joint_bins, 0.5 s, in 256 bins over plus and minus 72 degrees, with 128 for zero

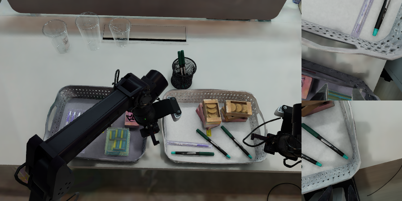R joints -9 72 66 -63 0 7, 276 -343 168, 34 -4 -94, -25 -97 -5, 15. L joints -39 123 114 -72 9 32, 340 3 115, 1 -21 -98, -95 -32 6, 29. Camera 16 5 870, 49 0 -87, 3 -100 1

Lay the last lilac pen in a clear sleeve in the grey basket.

105 129 134 124 115 93 44 116 159 173 119 131 145 89
